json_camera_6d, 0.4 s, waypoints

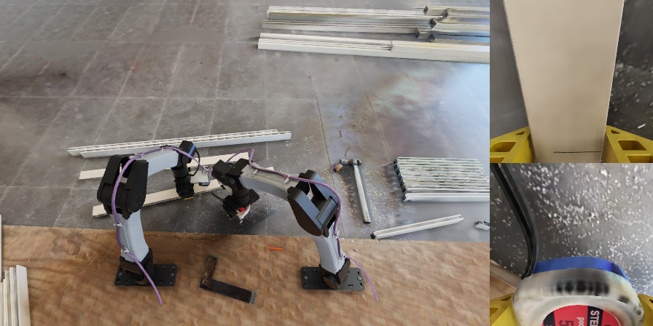R -12 167 917, 2 58 82, 79 -51 34, 70. L -237 113 1023, 1 59 81, 25 78 -57, 40. Camera 910, -2 -57 -82
{"right": {"position": [-0.012, 0.167, 0.917], "rotation": [-0.611, -0.642, 0.464, 0.792, -0.506, 0.342], "gripper": 0.070}, "left": {"position": [-0.237, 0.113, 1.023], "rotation": [0.968, -0.211, 0.139, 0.252, 0.783, -0.568], "gripper": 0.040}}

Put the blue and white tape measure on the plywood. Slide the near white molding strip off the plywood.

{"right": {"position": [-0.012, 0.170, 0.919], "rotation": [-0.614, -0.635, 0.468, 0.789, -0.509, 0.344], "gripper": 0.029}, "left": {"position": [-0.237, 0.114, 1.022], "rotation": [0.968, -0.213, 0.136, 0.253, 0.787, -0.563], "gripper": 0.000}}
